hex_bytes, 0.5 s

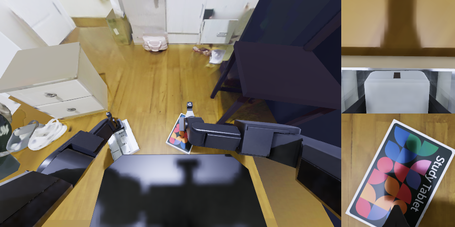R 91 553 255, -1 90 43, 100 1 1, 0. L -378 738 298, -11 98 18, 86 0 52, 49. Base. Camera 761, 0 86 50, 100 0 0

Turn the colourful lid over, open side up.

800800800800800800FFF8038118007F880180D668800800800
